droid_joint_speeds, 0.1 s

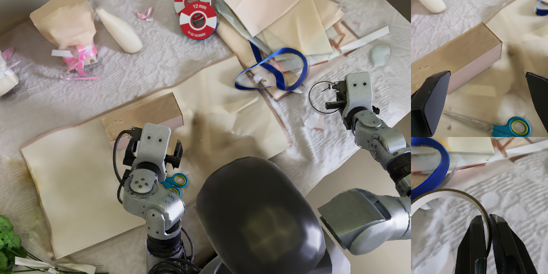R joints 10 -52 -14 -5 65 23 -13, 247 -390 58, 74 -33 -59, -40 -92 1, 6. L joints -38 5 -17 -34 49 82 -64, 320 32 132, 66 -50 -56, -66 -74 -11, 71. Camera -2 105 961, 32 -18 -93, -49 -87 0

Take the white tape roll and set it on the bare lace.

[-0.17, -0.06, -0.16, 0.69, 0.12, 0.06, 0.18, 1.00, 0.00, 0.00, 0.00, 0.00, 0.00, 0.00, 0.00, 0.12]
